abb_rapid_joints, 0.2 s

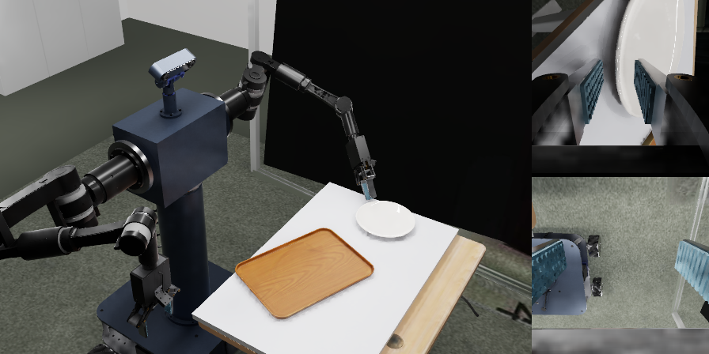R joints 18 5 -112 99 107 28, 361 -434 101, -2 -1 -100, 2 -100 1, 84. L joints 18 -27 -112 40 -43 160, 516 472 39, 61 -44 -66, 53 -39 75, 28. Torso joints 0. Base. Camera 1197 -1133 1280, -48 67 -56, 82 58 0
T_ROB_R: MoveAbsJ [17.6,5.3,-112.2,98.7,106.8,27.8], vmax, fine, tool0;
T_ROB_R: g_MoveTo 84.4;
T_ROB_L: MoveAbsJ [18.2,-27.5,-111.8,40.2,-42.7,160.2], vmax, fine, tool0;
T_ROB_L: g_MoveTo 27.6;
Set_torso [0.0];
Set_base [0.0,0.0,0.0];

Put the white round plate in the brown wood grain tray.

T_ROB_L: MoveAbsJ [19.1,-24.9,-111.0,40.2,-40.8,159.4], vmax, fine, tool0;
T_ROB_L: g_MoveTo 27.2;
